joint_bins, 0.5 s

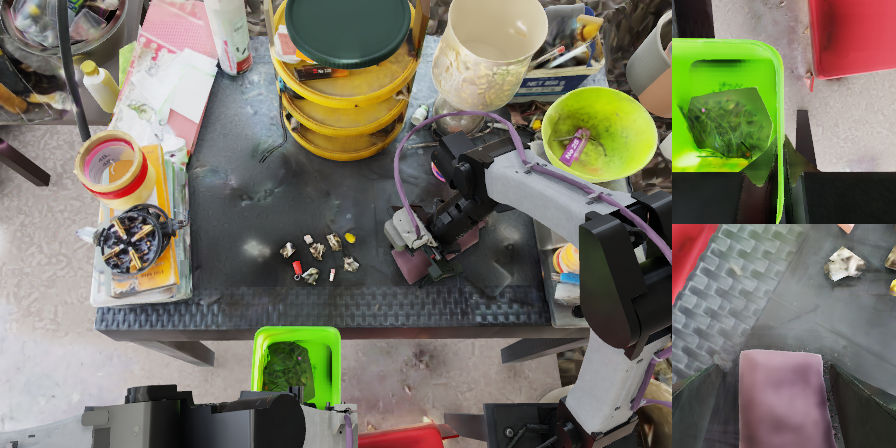R joints 23 118 77 -61 -49 -101, 263 -85 25, -42 64 -64, 86 50 -7, 82. L joints -84 50 43 -48 0 7, 25 102 129, 5 -56 -83, -100 0 -7, 1. Camera 39 47 815, 35 -1 -94, -1 -100 1

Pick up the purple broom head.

128 128 128 128 128 128 244 128 128 128 128 127 127 0
